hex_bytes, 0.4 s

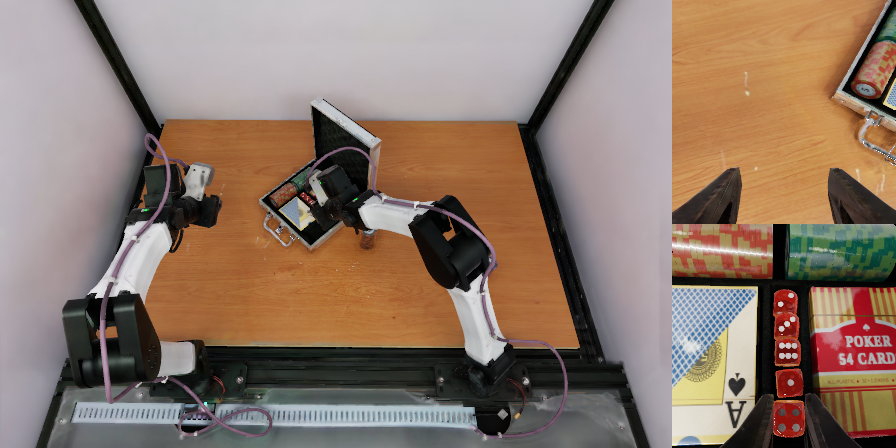R -47 912 608, -41 75 52, 73 -7 67, 15. L -302 799 546, 15 72 68, 97 2 -23, 46. Camera 952, -1 85 52, 100 1 0

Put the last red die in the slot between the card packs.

8067FE80780B7FF800A978008008008008008007BE
